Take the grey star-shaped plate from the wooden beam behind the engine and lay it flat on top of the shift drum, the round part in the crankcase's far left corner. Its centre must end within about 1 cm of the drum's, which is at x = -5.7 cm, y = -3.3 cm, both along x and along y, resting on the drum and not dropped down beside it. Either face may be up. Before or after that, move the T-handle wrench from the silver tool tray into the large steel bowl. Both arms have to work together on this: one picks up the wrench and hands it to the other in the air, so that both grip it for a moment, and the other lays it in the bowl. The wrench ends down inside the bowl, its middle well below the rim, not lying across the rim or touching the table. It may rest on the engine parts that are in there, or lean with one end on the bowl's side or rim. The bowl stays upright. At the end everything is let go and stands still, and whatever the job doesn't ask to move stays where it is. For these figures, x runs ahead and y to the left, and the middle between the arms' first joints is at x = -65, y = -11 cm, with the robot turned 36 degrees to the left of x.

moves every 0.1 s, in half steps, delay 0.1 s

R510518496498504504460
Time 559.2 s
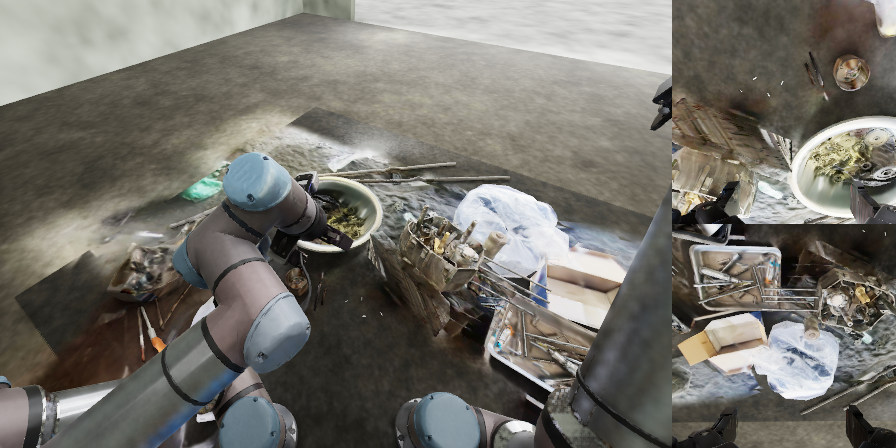C549 R622552334527588539418499558087 L496625350528587540417501555088

R522536494497510508460
R545574488496520517460
R564604482494530524490
R583636476492538531460
R597656472490544535474
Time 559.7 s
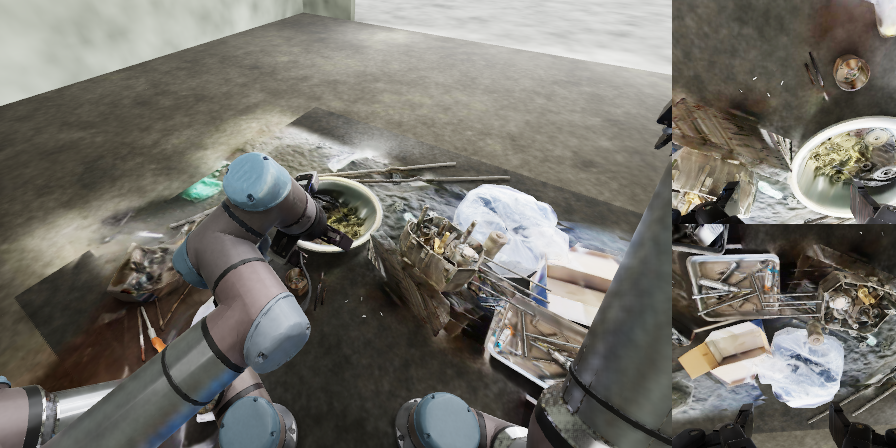C549 R627559333524590536423496563057 L496625350528587540417501555088

R606670469489548539488
R610678468487550540491
R613682468487550540494
R612684467487550540500
R612684467487550540500
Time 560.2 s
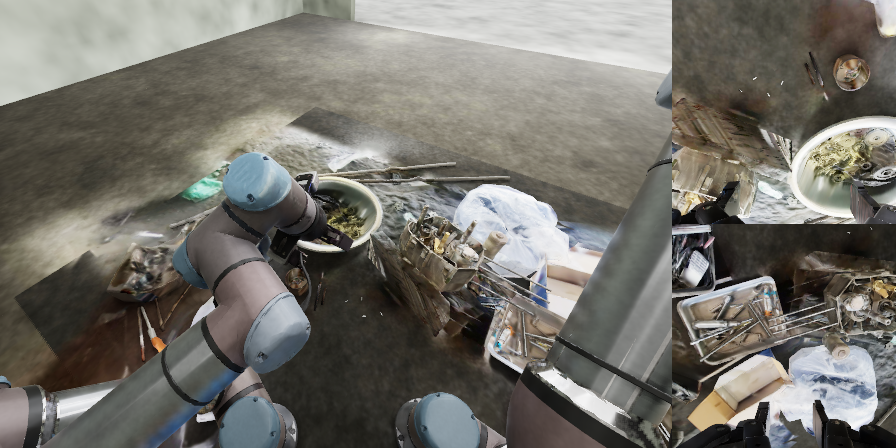C549 R644587329512596524445486582037 L496625350528587540417501555088

R612684467488550542500
R612684467488552542500
R613684468488552542500
R613684468487552540500
R613684468487552540500
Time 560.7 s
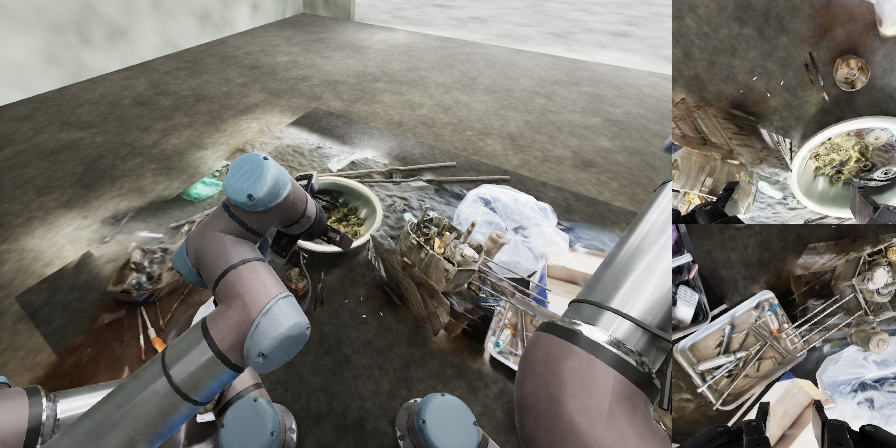C549 R659611325498598517469483593037 L496625350528587540417501555088

R612684467487550540500
R612686467488550542500
R612686467488550542500
R611686470487550543500
R607688471487550540500
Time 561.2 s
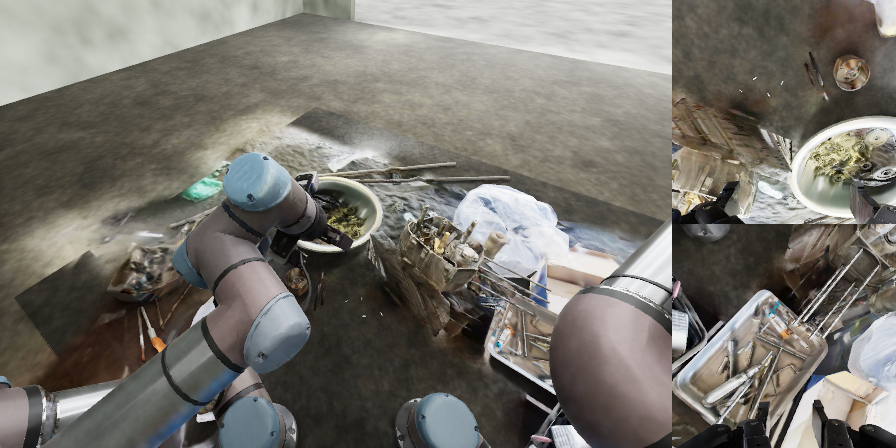C549 R676639320481597513497486599037 L496625350528587540417501555088

R603688472487548537500
R593692473488544535500
R583698473491540532500
R567704476492534528500
R554708480494530524500
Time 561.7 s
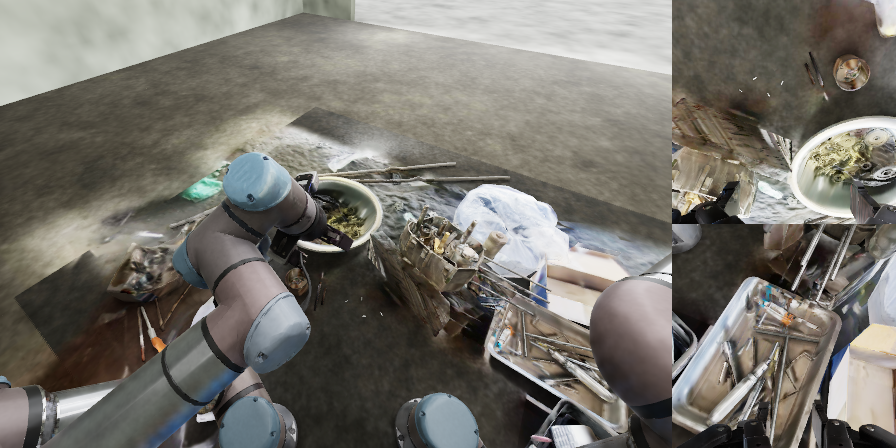C549 R691667316466593514523494597037 L496625350528587540417501555088

R534706484494522518500
R519702486496516514500
R506670489497510508500
R499640493498506504500
R496596495
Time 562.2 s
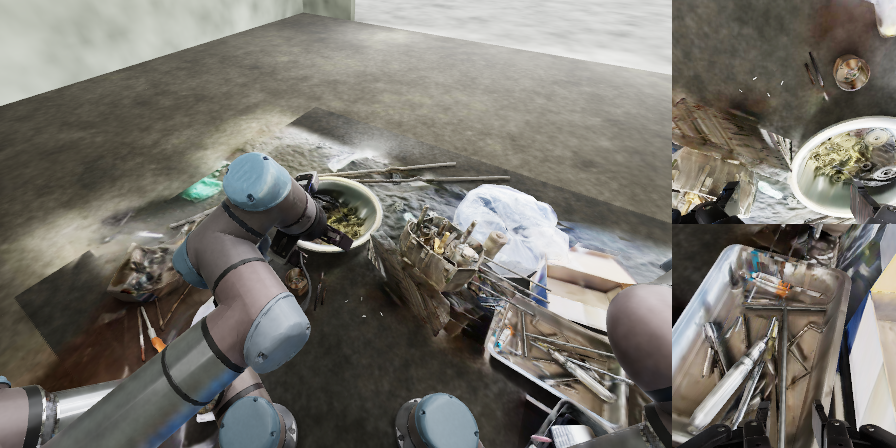C549 R696697314459590515534499594037 L496625350528587540417501555088

R496560498
R497532500
R499516498
R499508498
R500504500
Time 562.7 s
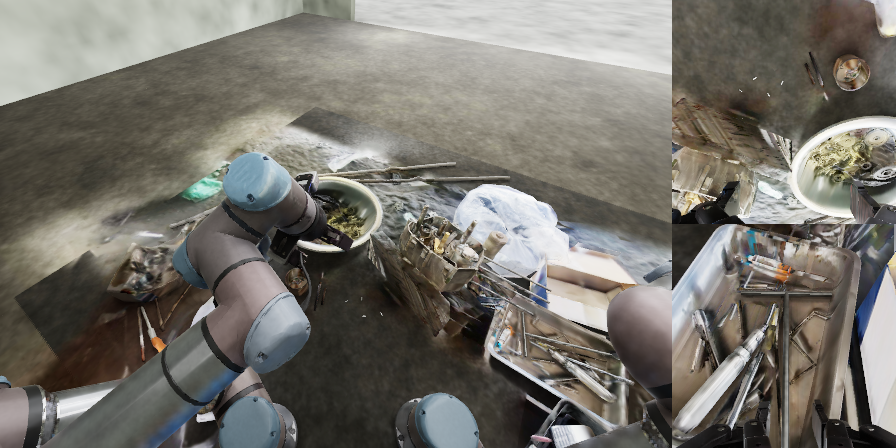C549 R696706313459590515535500594037 L496625350528587540417501555088

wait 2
R489522499500504503500
R480542499
R469564503
R463580506500504500500
R463578509
R467572510
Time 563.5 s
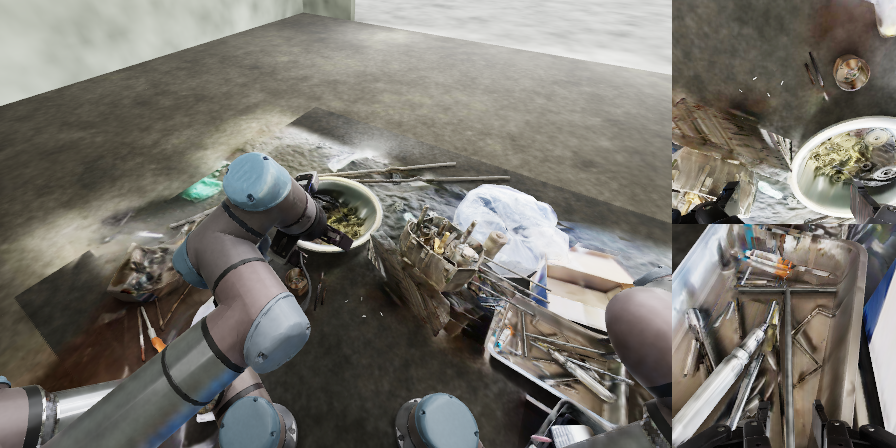C549 R693712313459590516536500593037 L496625350528587540417501555088

R475552508
R484534506
R490518504500502500462
R496506501498500501462
R498502501498500501462
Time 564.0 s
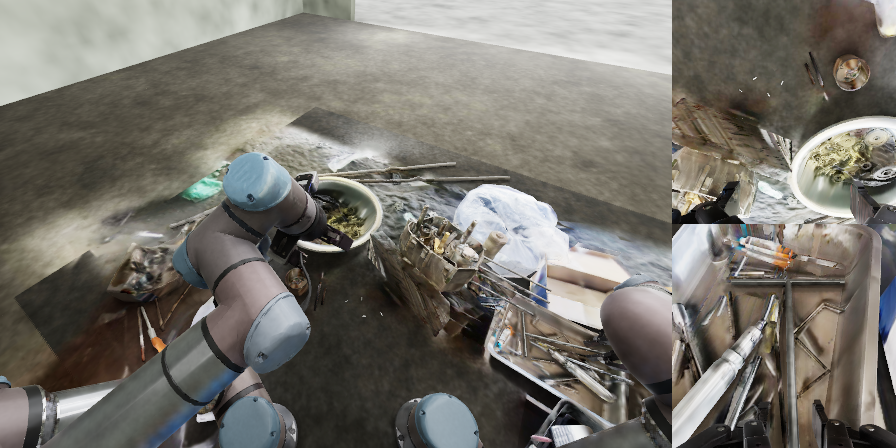C549 R689720314459590516537500593037 L496625350528587540417501555088

hold
R500496500500500500471
R503496500500500500485
R502496499500500500488
R502496499500500500488
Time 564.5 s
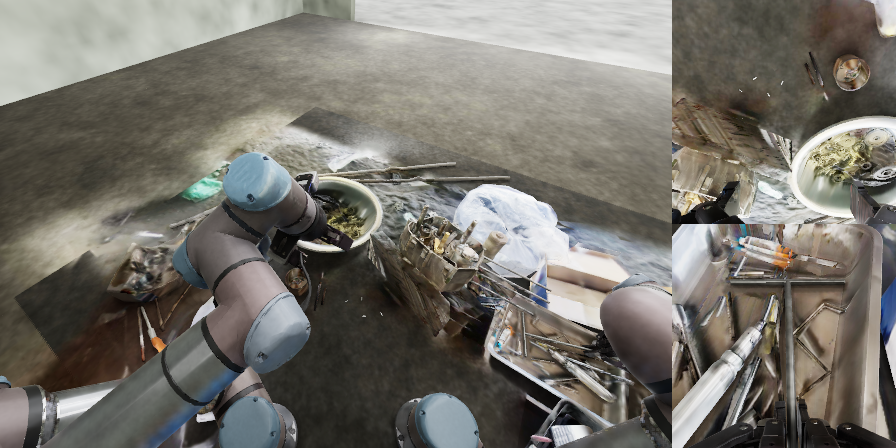C549 R689720314459590516537501593012 L496625350528587540417501555088

R502496499500500500488
R502496499
R502496499
R502496499
R502496499
R503496500
R503496500
hold
R503478497 L504498502497496500460
R505458496 L508498503494492500460
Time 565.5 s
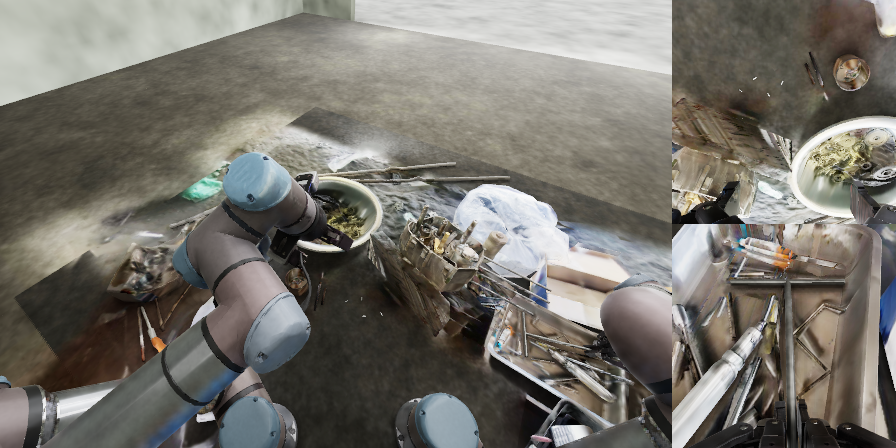C549 R689720314459590516537501593012 L496625350528587540417501555088

R505420490 L514496507487484498460
R507386486 L522496510483478496490
R503360482 L530494514478468496472
R499344477 L536492517472462495488
R486324472 L541490520466454495495
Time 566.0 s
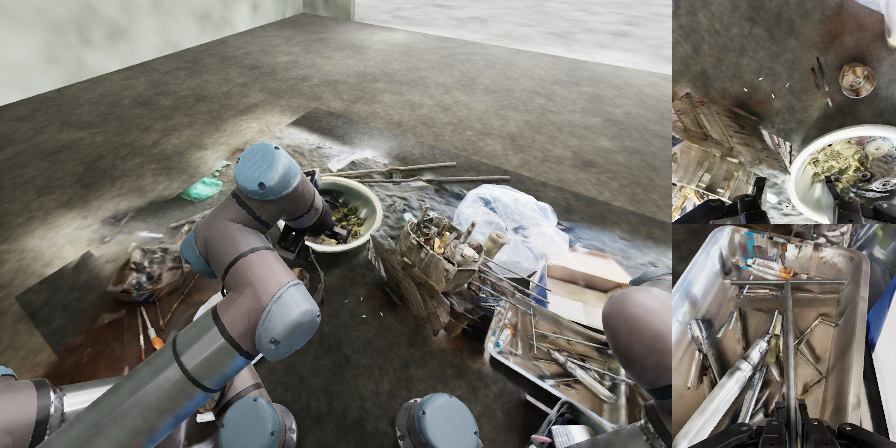C549 R690708313459590516537501593012 L498625351526589537412506548048

R476310466 L547490523464450495495
R464298462 L549490523461446494500
R456290459 L551488525459444493500
R440290462 L551488525459444493500
R427292468 L551488525459444493500
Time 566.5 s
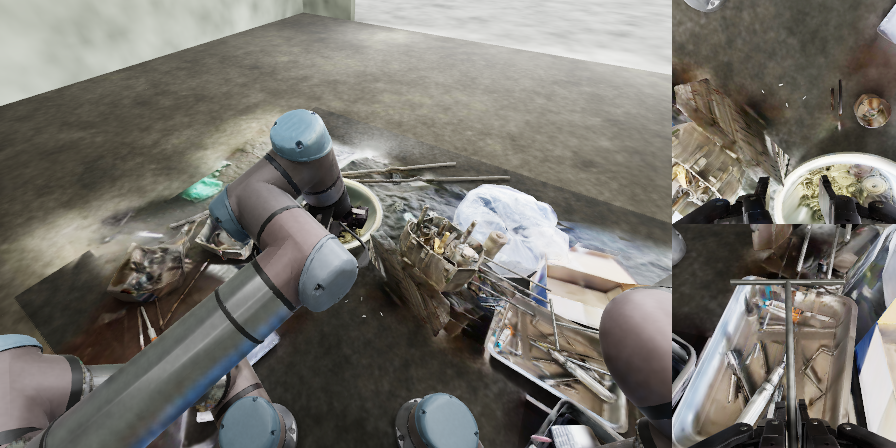C549 R686679308459590516537501593012 L505623354521594526404515522043

R399308484500504500490 L552488524459444493500
R377322501 L552488524459444493500
R349348525500508500490 L553488525459444493500
R331372543502508499490 L553488525459444493500
R316400559502510499490 L553488525459444493500
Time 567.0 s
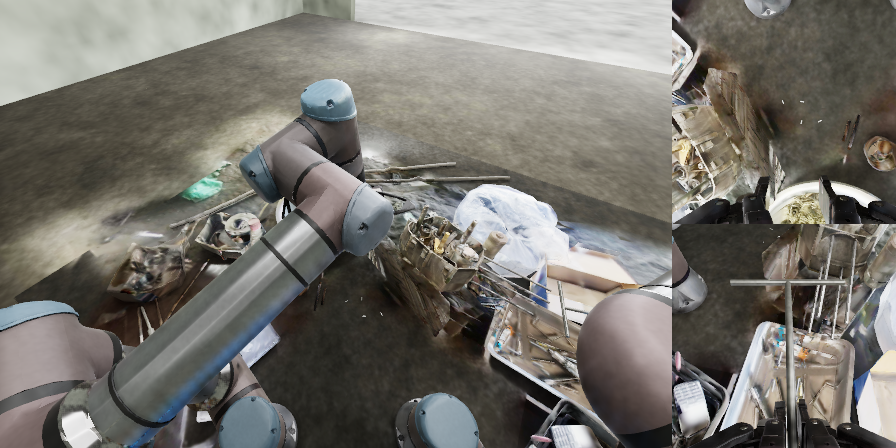C549 R671651306459590517539501592012 L513621358519598511403520489043

R306422570500512500490 L553488525459444493500
R301442579500512500490 L553488525458444491500
R298458585500512500490 L553488525458444491500
R297468589500512500490 L553488525458444491500
R296474592500512500490 L553488525458444494500
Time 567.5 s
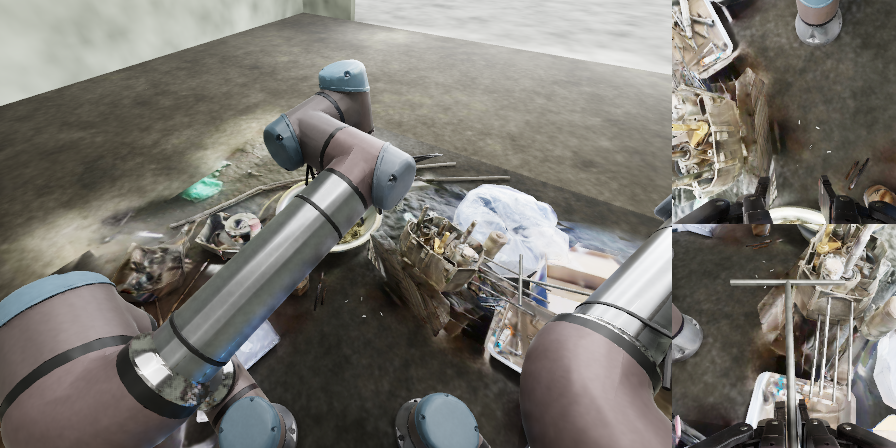C549 R643639317461590519544500590012 L521619361522597496411519458043

R296478592500512500490 L553488525458444494500
R298478593502512499490 L556488525458444494500
R296480592502512499490 L569494522459444493500
R296480592502512499490 L581500520459444493500
R295480593500512500490 L593510512466454495500
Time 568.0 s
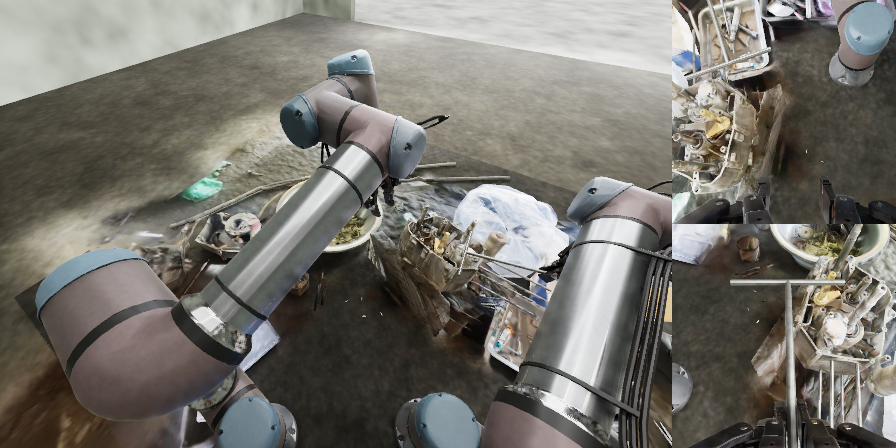C549 R612635331463590521550500587012 L529618365529594483428509431043

R295480593500512500490 L600518506472462495500
R302480589500512500490 L595522500482474497500
R310480586500510500490 L590526494487484498500
R340484572500510500490 L573524492493492498500
R367486560500508500490 L557522493
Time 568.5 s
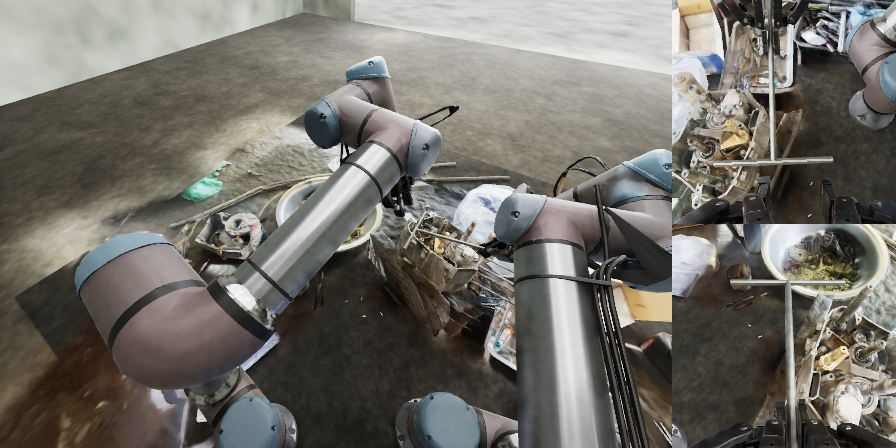C549 R583631345465590523555500584012 L543620366535591476442501418043

R408492540 L540518494
R443496526 L524512497
R469498513 L514508498
R485500507 L507504499
R493500504 L504504499
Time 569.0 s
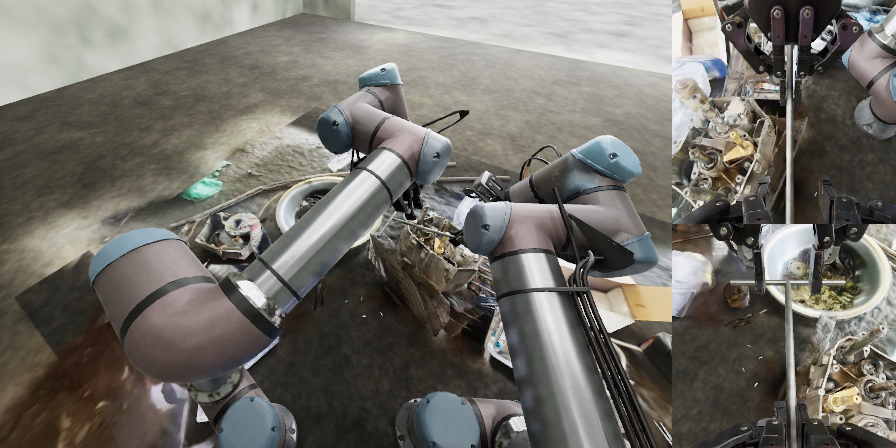C549 R570630351465591524557500582012 L548622365536590476443500418043

R497502503 L503502500
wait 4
L504522499495500494500
L506542500491500487500
L511566498487500482500
L516582494486500481500
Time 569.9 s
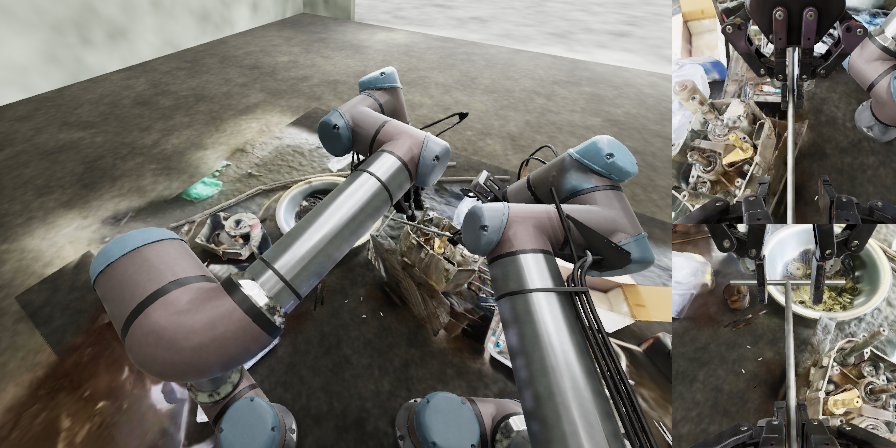C549 R569630351465590525557500582012 L549624365537589474443500418043

L519578489490500485500
L521570484494500490500
L515550487498500494500
L511532491
L506516492500500497460
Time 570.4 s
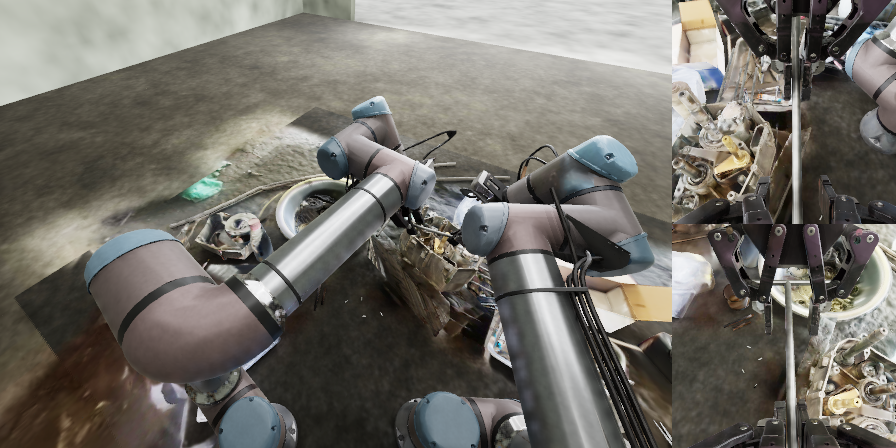C549 R569630351465590525557500582012 L552635364543585470443500418043

L502506496500500500460
L500502497500500500460
L499500498500500500460
L499498498500500500475
L499498498500500500491
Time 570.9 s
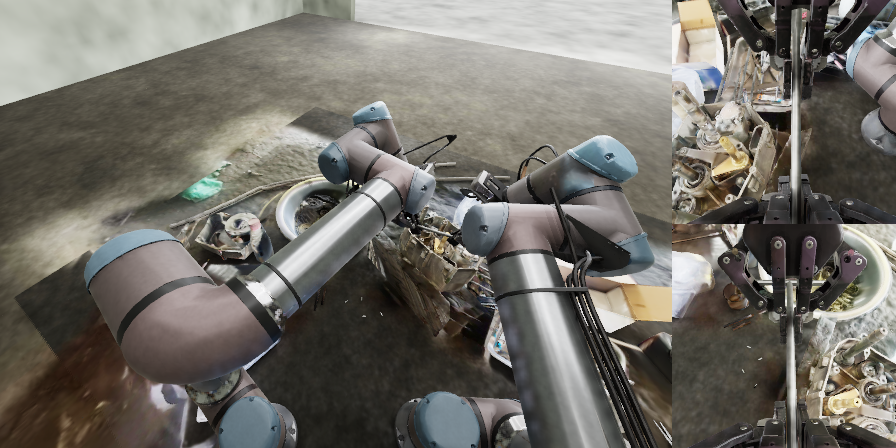C549 R569630351465590525557500582012 L553637363544585470443500418010

L499498498500500500491
R499498498500500500531 L499498498500500500491
R499498498500500500531
R500498500500500500531
R500498500500500500531
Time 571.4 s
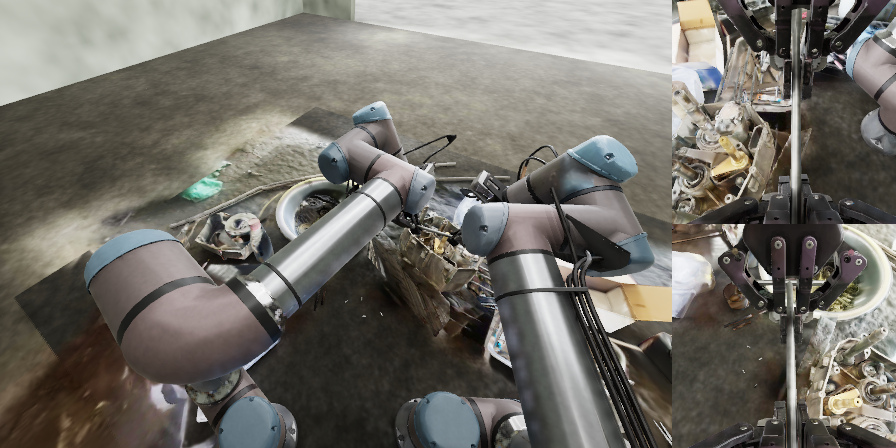C549 R569630351465591524557500582014 L553637363544585469443499418010

R507480496500500500527
R515462493500500500512
R533448519499496496500
R549438550498494494500
R560454599495492491500 L488500513500494500491
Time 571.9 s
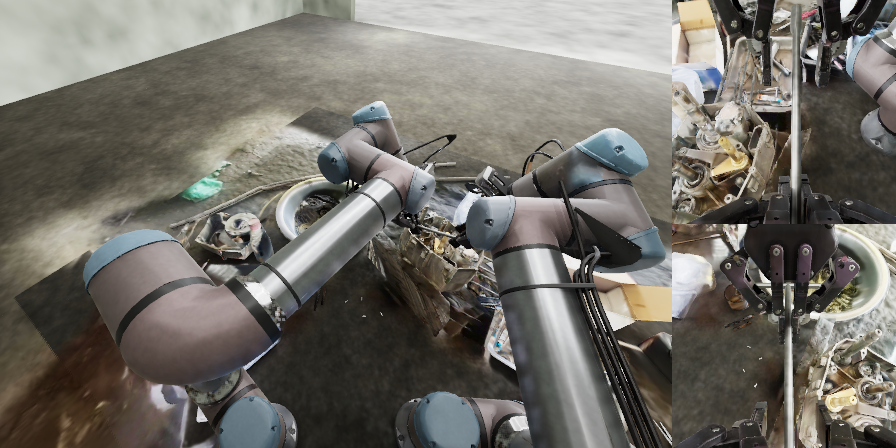C549 R571625352466591524557500582042 L552637363544585470443500418010

R565474639492490488500 L474500525501486502491
R567492669493488485500 L444500554500472503491
R568506685491486484500 L419500578501458504491
R568512695491486484500 L393498603501446507491
R568516698490486482500 L375498619502436509491
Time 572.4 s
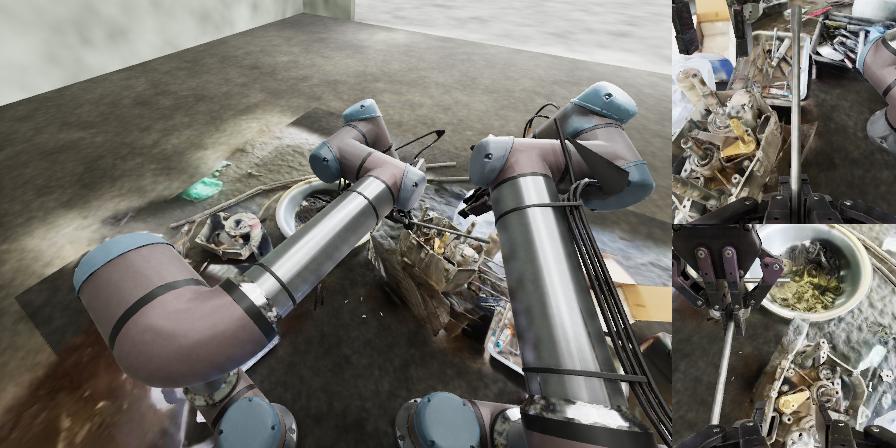C549 R580622371470593519552499585042 L547636368546585474452499413010

R568518701490486482500 L363498629501430510491
R568518701490486482500 L356498636501426510491
R567526699490486482500 L353500638501426510491
R567532699490484482500 L351502640501424510491
R563552694490484482500 L351514640501424510491
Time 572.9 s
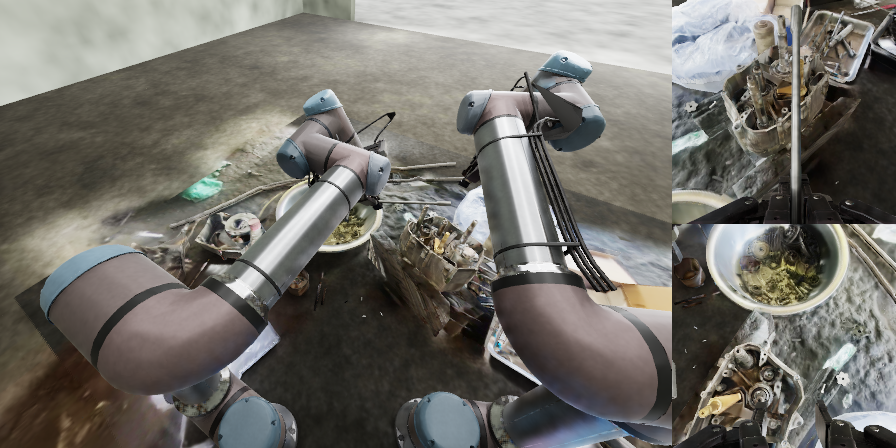C549 R589624401477597513546499589042 L527636387547588491485498401010

R560568689490484482500 L354526643501422510491
R548604665491482481500 L358546642501422510491
R535634641491482481500 L362564640501422510491
R518666601493484482500 L373588634498424510491
R505686567494484484500 L379608629498426510491
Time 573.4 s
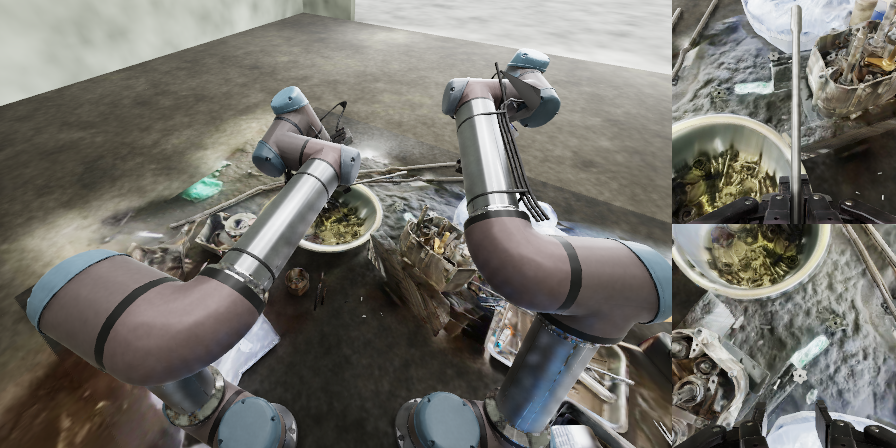C549 R597636428486599506538500593042 L506640408543590510525499403010

R496700541494486487500 L392628620497430508491
R488710523495488488500 L401642612497434508491
R486704512495490491500 L415648600497440505491
R487698506498494494500 L427648590497446505491
R489666502 L442628571497456505491
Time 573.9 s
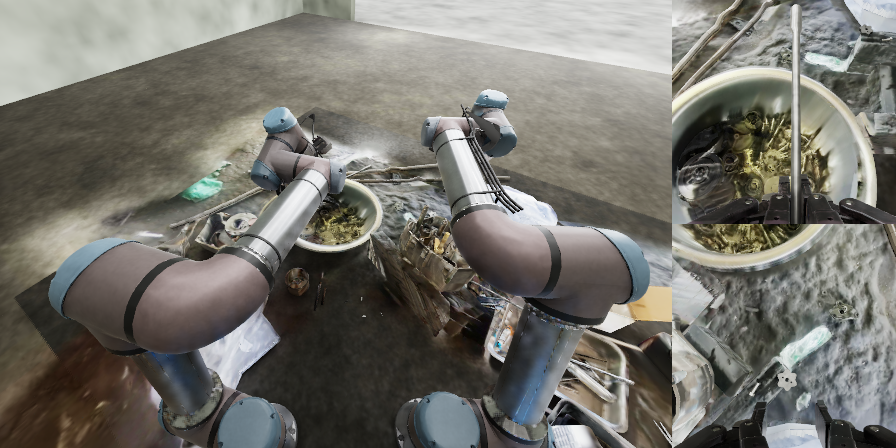C549 R597664435492600503531500595042 L491658426533592523557500418010

R491636502 L456608556497464503491
R494594500 L469576537497476503491
R497558500 L480550523498486501491
R499534498 L488530513498492501491
R500518500 L492518507
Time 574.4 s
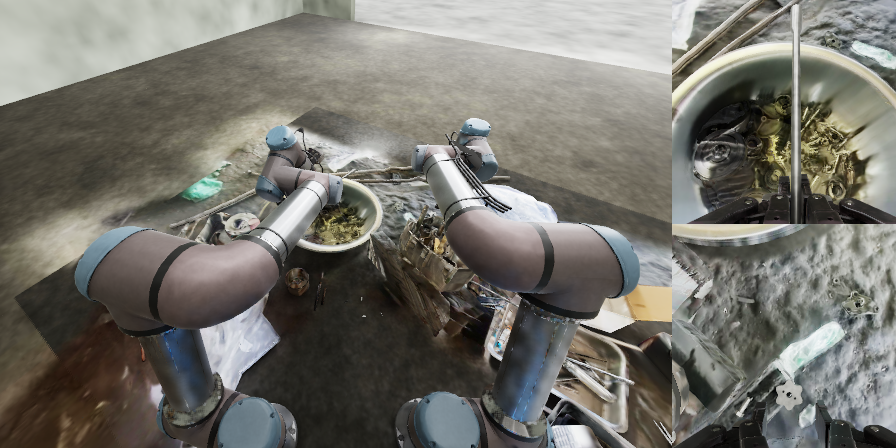C549 R596682435493600503530500595042 L485671433527592527570500429010

R500510500 L495512504
R500508500 L497508503
R500506500 L498508501
R500504500 L498506501
R500504500 L498506501
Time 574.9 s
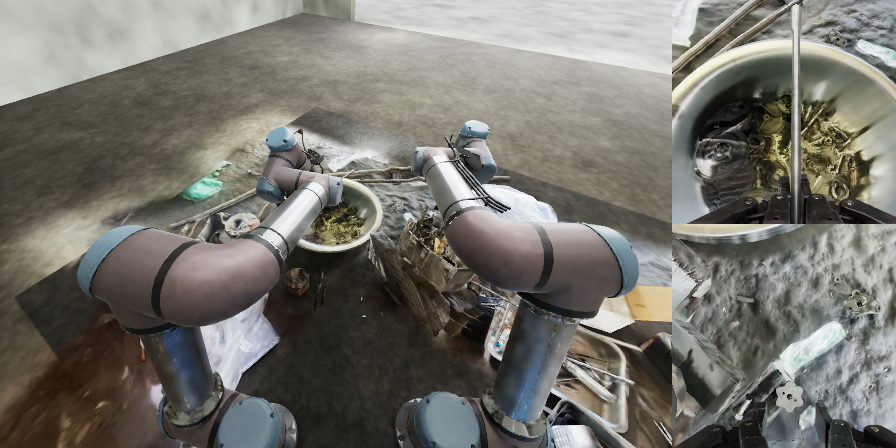C549 R596684435493600503530500595042 L484673434526593527571500430010

R500504500 L498504501
R500504500 L498504501
R500504500
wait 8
R502504499 L500518500
R502508499 L500536500
R502520499 L500578500
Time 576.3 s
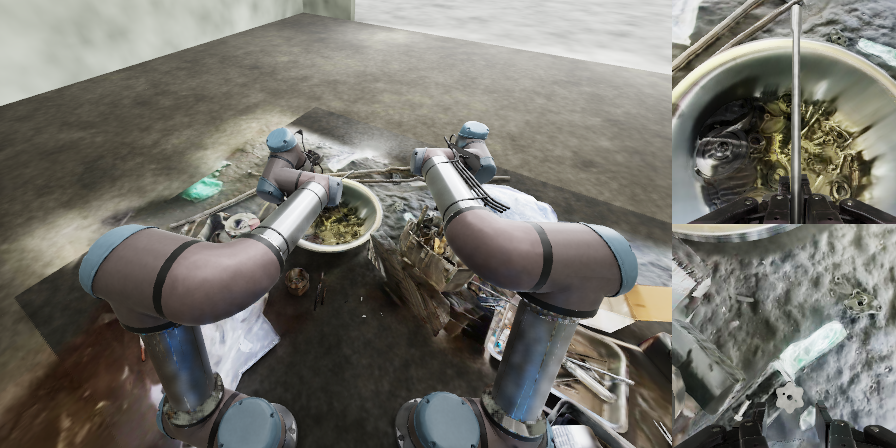C549 R596684435493600502530500595042 L484674434526593527571500430010

R502528499 L502614499
R502536499 L500644500
R502540499 L500664500
R500540500 L502668499
R500540500 L502666499
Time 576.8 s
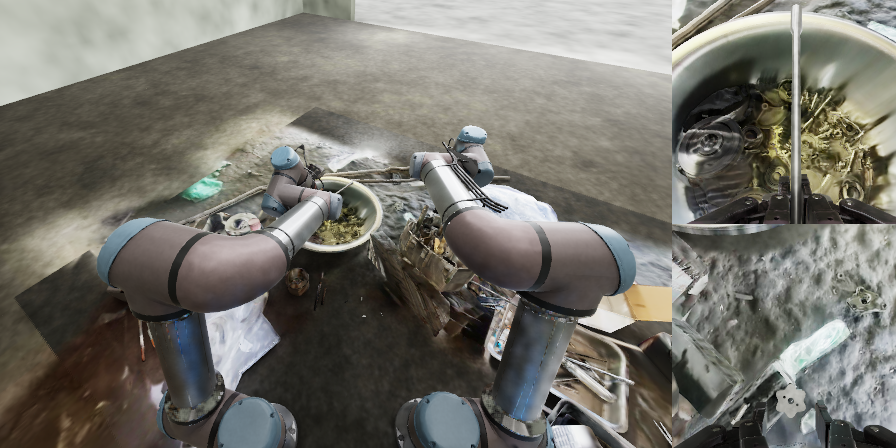C549 R596689435493600502530500595042 L484690435526593527571500430010

R500538500 L500652497
R500536500 L500640497
R500532500 L500614497
R498528501 L500590497
R498524501 L500570497
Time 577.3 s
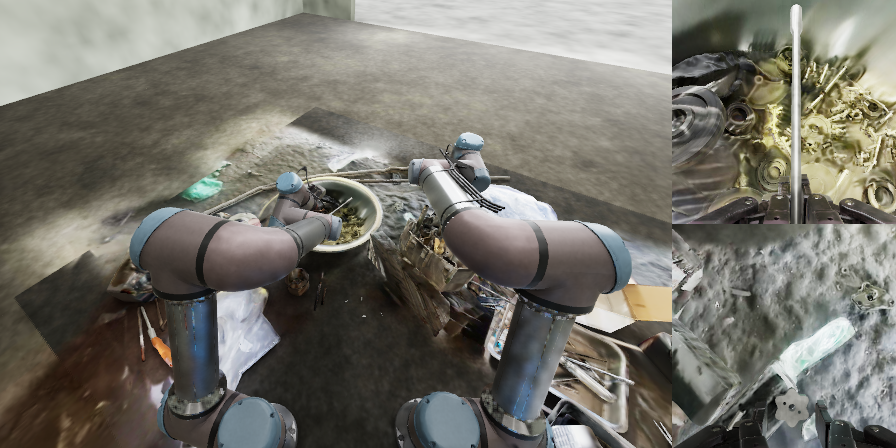C549 R596694435493600502530500595042 L484712435526593527571500430010

R498520501 L500556497
R498514501 L500540497
R500510500 L500526497
R500500500 L500500500
R500500500 L500500500500500500491
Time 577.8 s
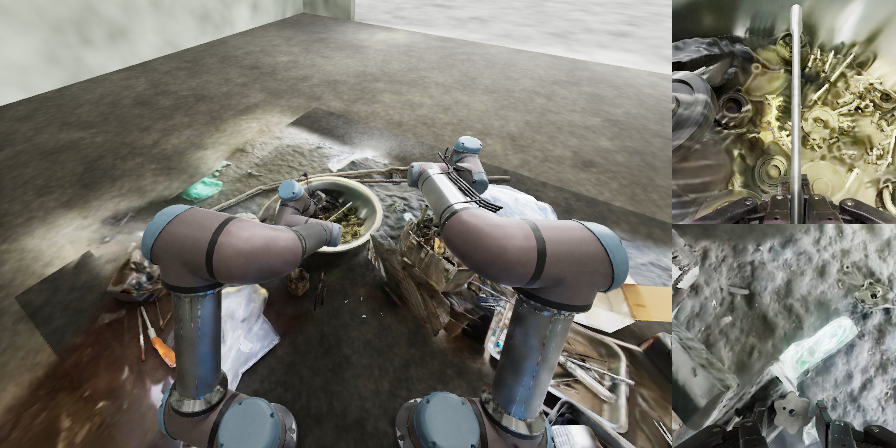C549 R595697435493600502530500595042 L484718435527592528571500430010

L501490502
L501488502
L503486503
L503486503
L503488503
L501490502
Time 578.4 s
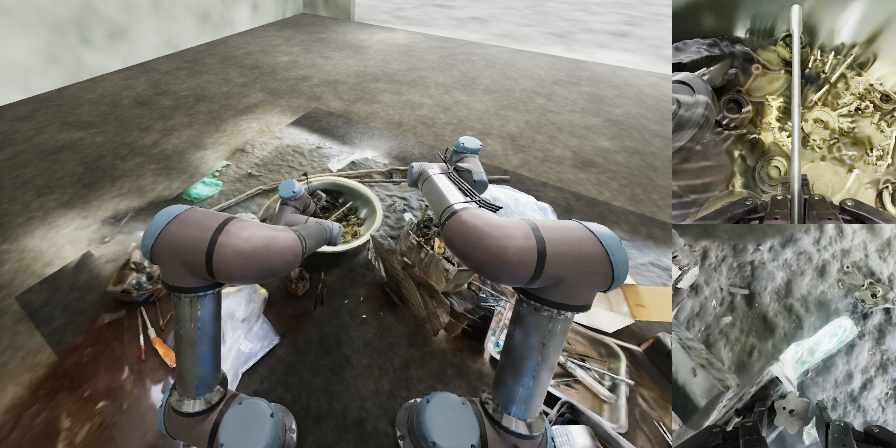C549 R595697435493600502530500595042 L484718435526593527571500430010

L501492502
L501494502
L501494502
R500502500 L501494502
R500504500 L501494502
R500506500 L502496499
R498508501 L502496499
R498510501 L502496499
R498510501
R498510501
R497510500
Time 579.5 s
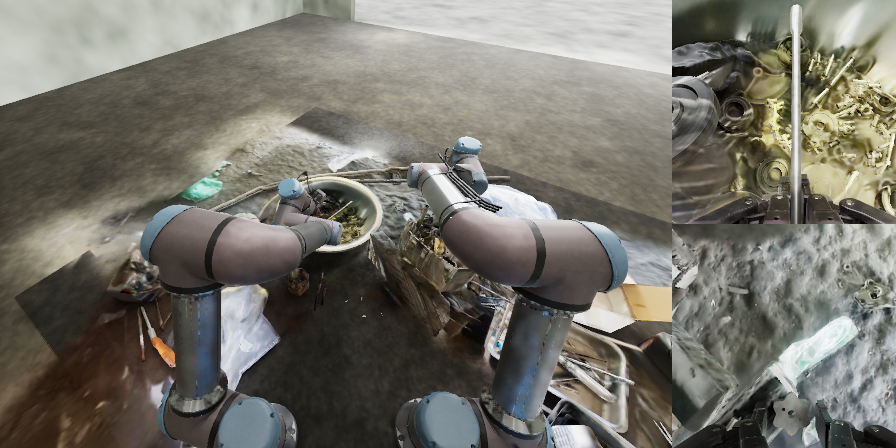C549 R595697435493600503530500595042 L484717436527592528571500430010

R499510498
R499510498
R499512498
R499510498
R500508500500498500460
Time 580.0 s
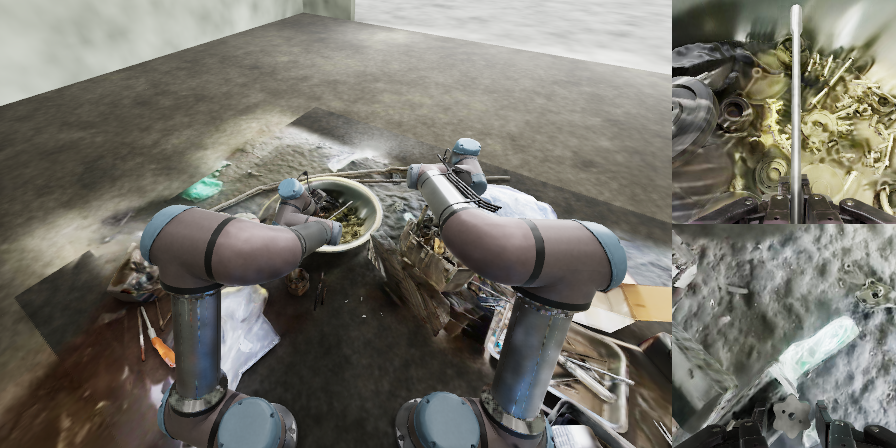C549 R595698435493600503530499595043 L484717435527592528571500430010

R500500500500500500460
R500500500500500500460
R500498500
R500492497500500500464
R499492496500500500474
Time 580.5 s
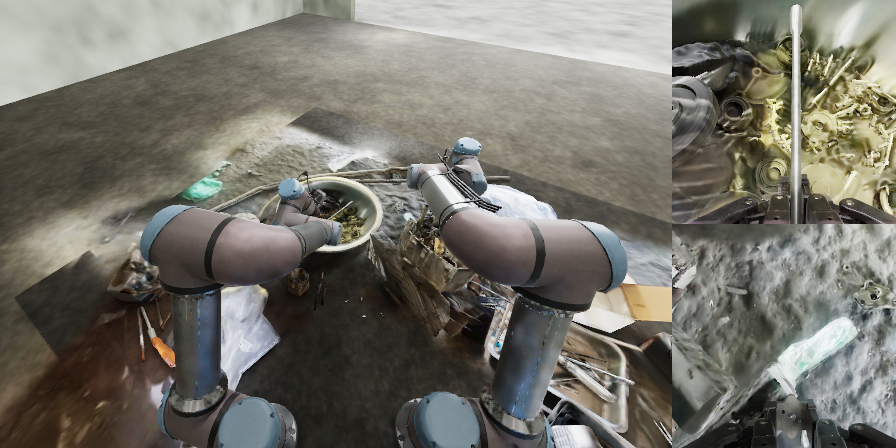C549 R595698435493600503530499595026 L484717435527592528571500430010

R500492497500500500474
R500472497500500500474 L504506505495500504491
R503454497 L507512508491500508491
R506422498 L507520508491500508491
R507398496 L507530505492500507491
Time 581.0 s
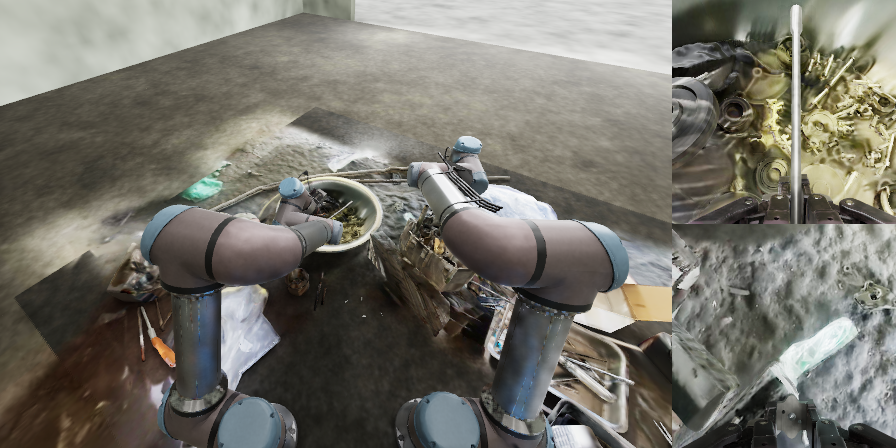C549 R595695435493600503530500595025 L485717436525593526571500430010

R509358495 L505526503495500504531
R512328492 L504520502497500503531
R502308472498506501490 L503512500498500501531
R492298451497510503490 L500508500498500501531
R467320410495520507490 L497484497500500500516
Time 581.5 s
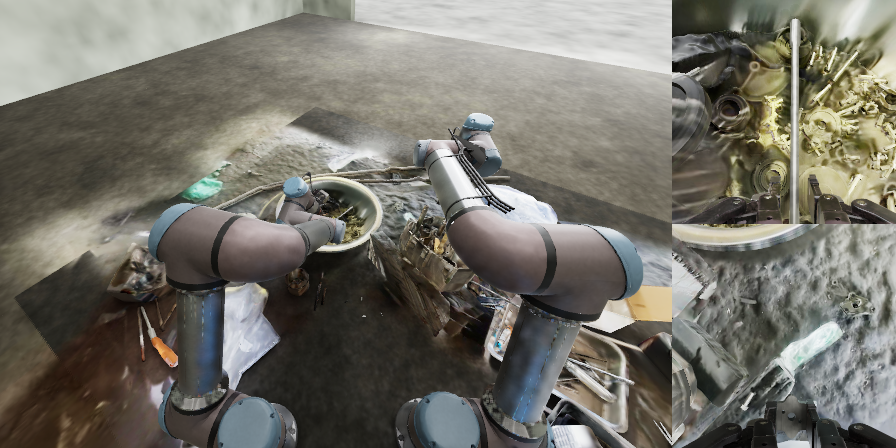C549 R596675434493600502531500595025 L485720436523594524571500430032

R447346374492528509490 L496460495
R425382343489536512490 L495428491
R411414323488540513490 L492400488
R413452332488538513490 L490372479
R419482348489534512490 L488354474
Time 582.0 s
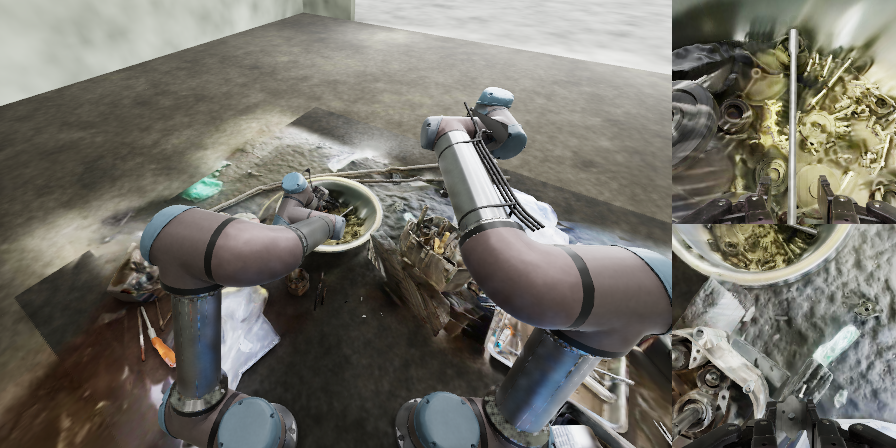C549 R588653416488599499544506590025 L485713435523594524571500430041

R433516383492526509490 L484328463
R447542414495518507490 L480310456
R460558445497510505490 L479302452
R470566465498506501490 L480300449
R480552480 L482328455
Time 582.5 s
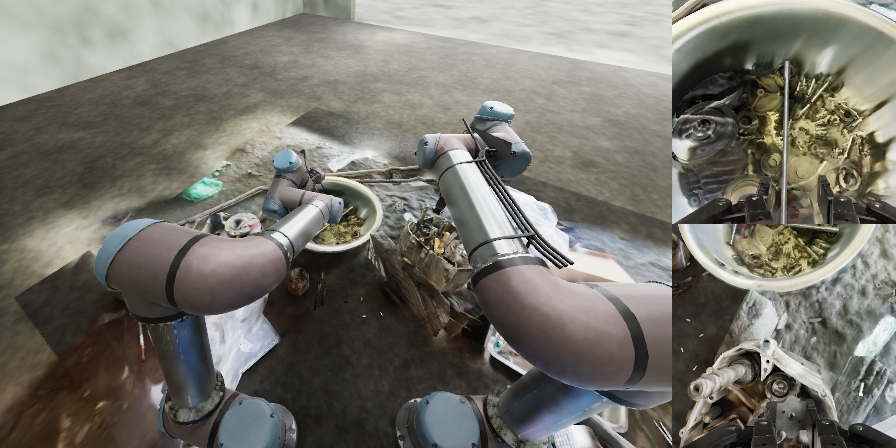C549 R578655399484599497555511583025 L482688430523594524571500430041

R488536489 L484356461
R493520495 L489402472
R496510498 L493440482
R499504498 L495468491
L499484496
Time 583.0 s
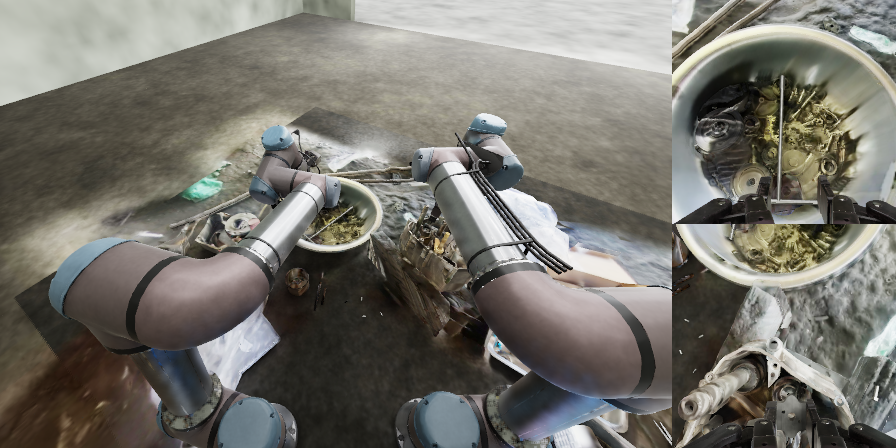C549 R576661397484599497556512582025 L481668425523594524571500430041

L499492498
L500494500
R501496502
R501496502
hold
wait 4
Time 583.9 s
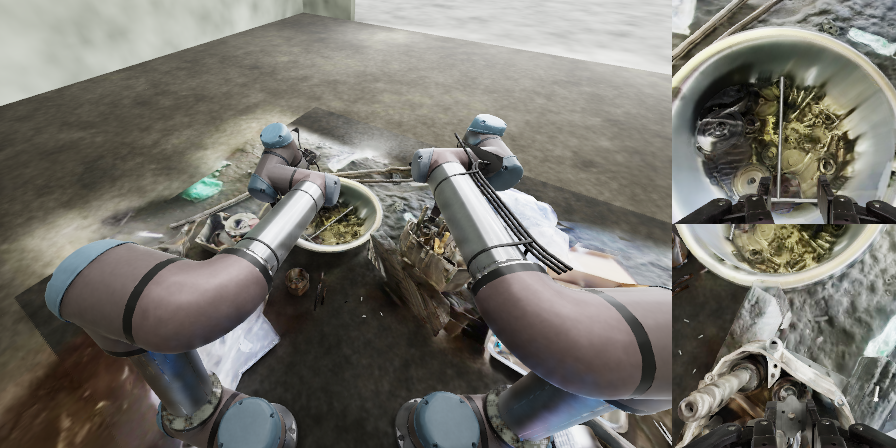C549 R576661397484599497556512582025 L480667425523594524571500430041

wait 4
R497516500500500503490
R496530498
R493542498
R493548498
R490550498
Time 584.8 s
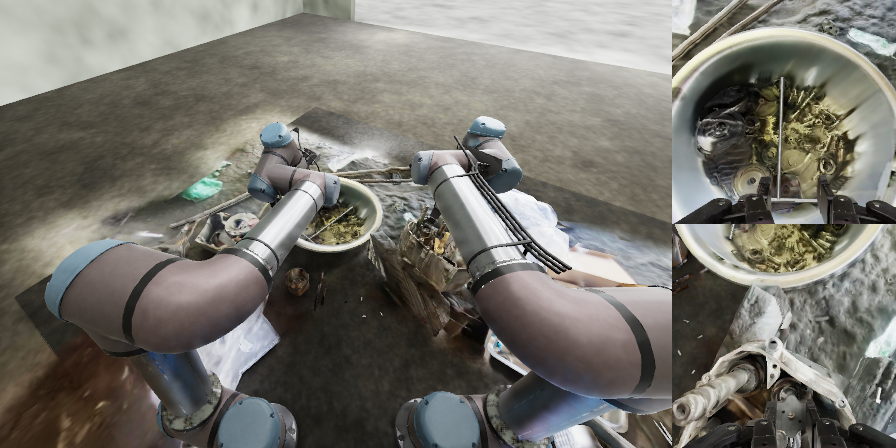C549 R576663397483599497556512582025 L480667425523594524571500430041

R490550498
R490546498
R492540499
R492534499
R492530499
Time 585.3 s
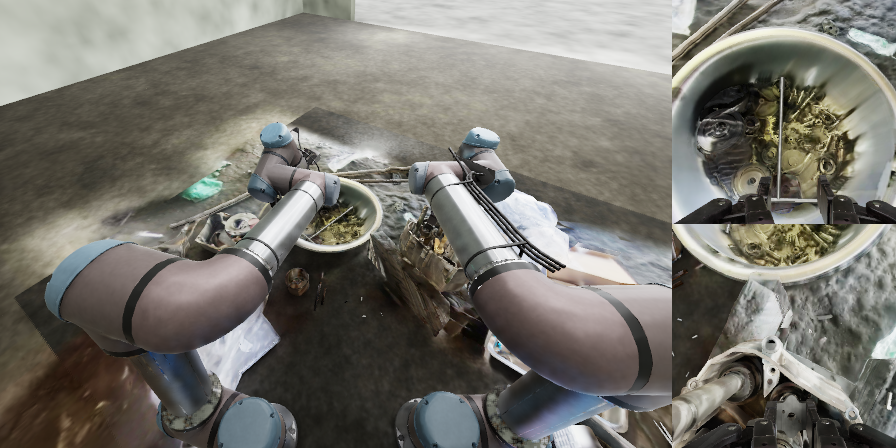C549 R575670397483598497556512582025 L480667425523594524571500430041

R494522500
R494516500
R497510500
R497506500
R497504500
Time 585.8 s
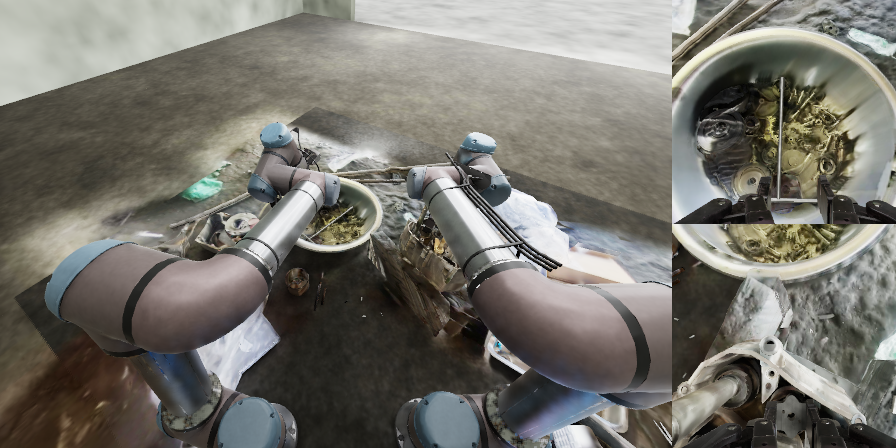C549 R575673397483598497556512582025 L480667425523594524571500430041

R497504500
R497504500
R497504500
R497502500500498500514
R497502500500498500513
R497502500500498500513
R497502500498500501513
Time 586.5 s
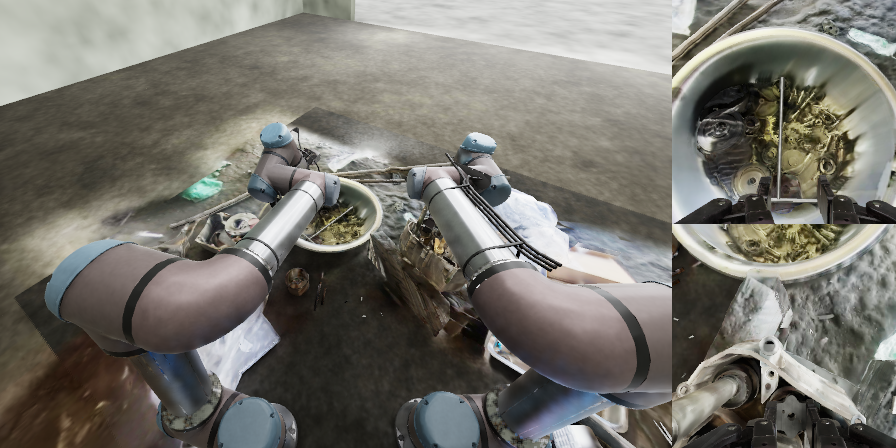C549 R575673397483598497555512582025 L480667425523594524571500430041

R500488500498500501513
R503472500
R507452502
R510436502
R515404503
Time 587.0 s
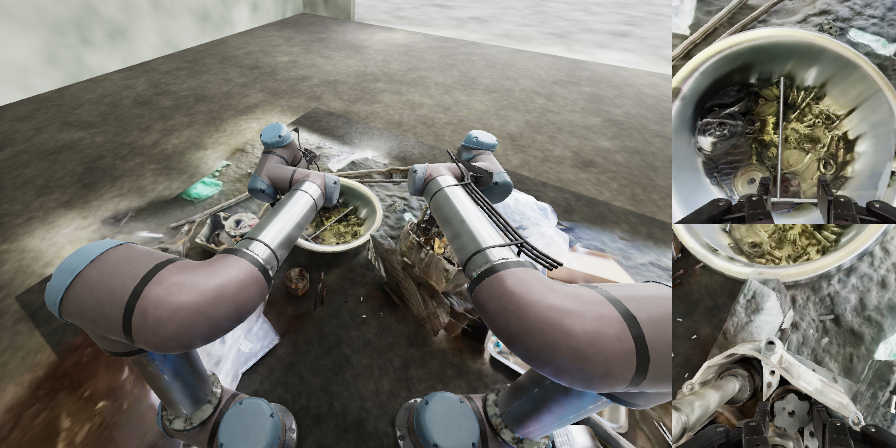C549 R575670397482598497555513582039 L480667425523594524571500430041

R520376504
R524356503
R525342505
R524360503
R520380501
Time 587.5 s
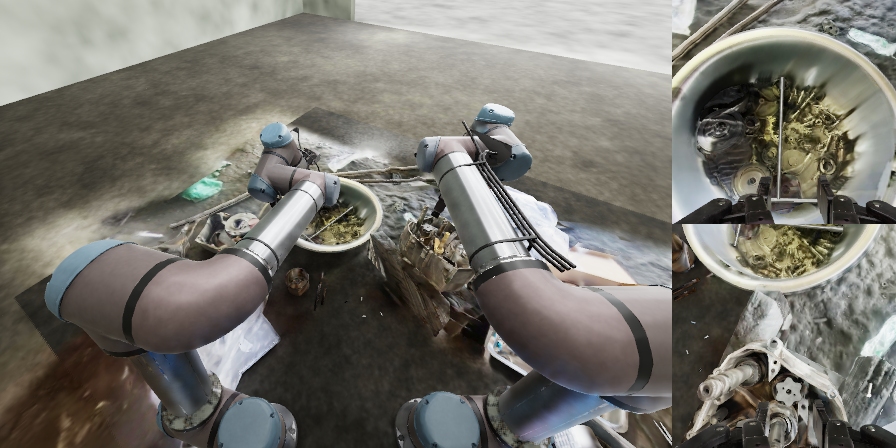C549 R578652398482598497555513582039 L480667425523594524571500430041

R514420501
R508450501
R503474500
R501488502
R500496500
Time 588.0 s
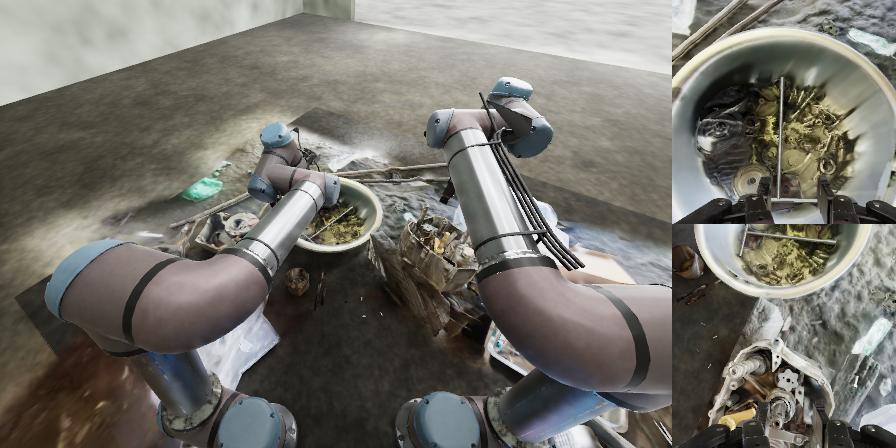C549 R580640398482598497555513582039 L480667425523594524571500430041

hold
hold
R500504500
R498504501
R498504501
R498504501
R498504501
R498504501
R497504500
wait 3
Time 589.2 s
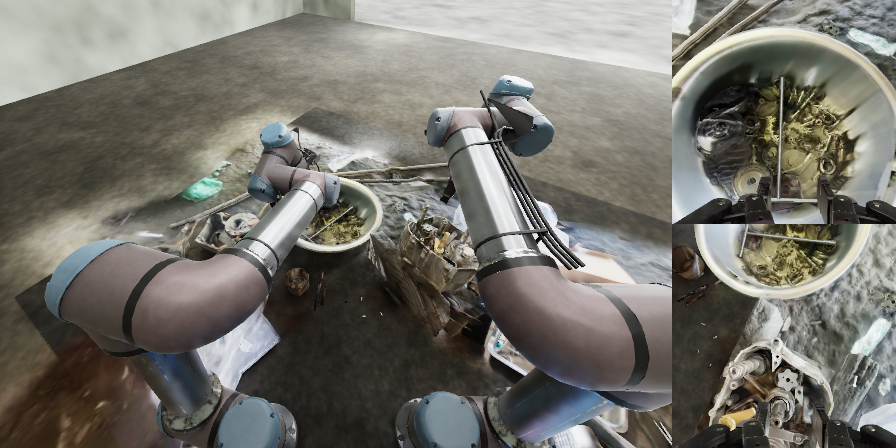C549 R580640398482598497555513582039 L480667425523594524571500430041

hold
hold
hold
hold
hold
